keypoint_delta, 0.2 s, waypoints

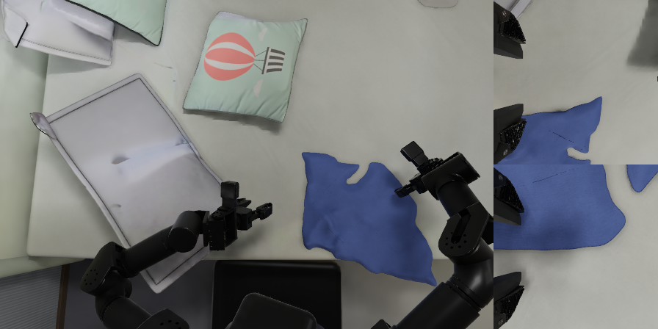R 469 1299 123, -8 100 -3, 82 8 57, 58. L -60 1171 56, 41 84 36, 91 -37 -18, 57. Camera 1337, -8 98 16, 100 8 0

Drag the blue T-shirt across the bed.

R500506499503501507496500501 L501500499503498500494501502
